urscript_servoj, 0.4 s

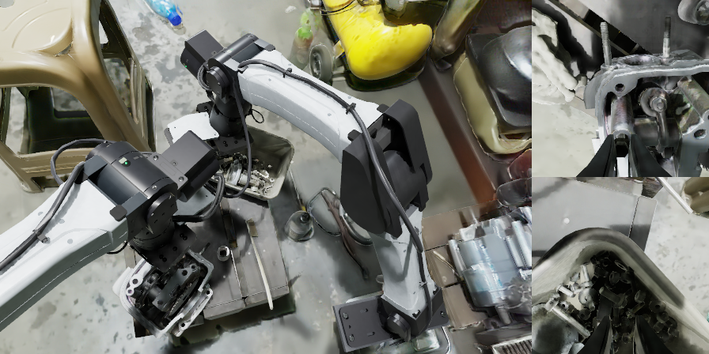R joints 32 130 110 -68 -13 -74, 365 -44 58, -7 21 -97, 96 27 -1, 16. L joints -52 100 84 -77 0 0, 187 74 123, -4 5 -100, -78 -62 0, 10. Camera 57 -2 716, 33 -18 -93, -21 -97 11
servoj([0.5498, 2.2630, 1.9246, -1.1820, -0.2203, -1.2871]) # right
rq_move(214) # right
servoj([-0.9007, 1.7468, 1.4602, -1.3512, 0.0013, -0.0051]) # left
rq_move(228) # left

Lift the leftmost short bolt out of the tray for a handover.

rq_move(213) # right
servoj([-0.9031, 1.5630, 1.2443, -1.1365, -0.0037, -0.0073]) # left
rq_move(255) # left
